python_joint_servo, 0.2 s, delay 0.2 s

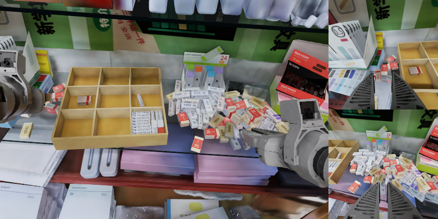R joints -57 -39 3 -122 63 -59 -30, 577 -304 98, 74 3 -67, 5 -100 0, 19. L joints 25 3 5 -87 -6 65 12, 746 255 88, 73 12 -68, 6 -99 -12, 49. Camera 241 -21 568, 67 -11 -74, -11 -99 6
right.servo_j([-1.003, -0.688, 0.057, -2.132, 1.100, -1.024, -0.521])
right.gripper.move(0.019)
left.servo_j([0.436, 0.050, 0.084, -1.518, -0.101, 1.133, 0.202])
left.gripper.move(0.049)

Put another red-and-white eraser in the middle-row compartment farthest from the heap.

right.servo_j([-1.124, -0.729, 0.115, -2.135, 1.068, -0.955, -0.448])
right.gripper.move(0.020)
left.servo_j([0.460, 0.079, 0.071, -1.539, -0.104, 1.136, 0.179])
left.gripper.move(0.051)
